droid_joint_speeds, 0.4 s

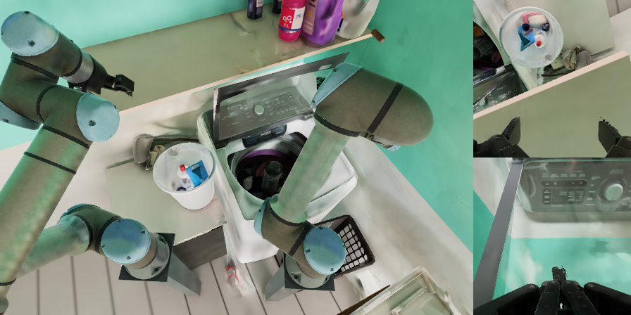R joints 56 -59 110 -184 -41 -38, 733 -361 -188, 78 38 -49, -43 90 1, 1. L joints 71 -127 113 -103 -82 -15, 369 331 65, 47 0 -88, 1 100 0, 88. Camera -175 -47 603, 53 3 -85, 5 -100 -1

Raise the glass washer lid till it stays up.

[0.09, 0.10, -0.14, -0.06, -0.05, 0.11, 1.00, 0.00, 0.00, 0.00, 0.00, 0.00, 0.00, 0.00]
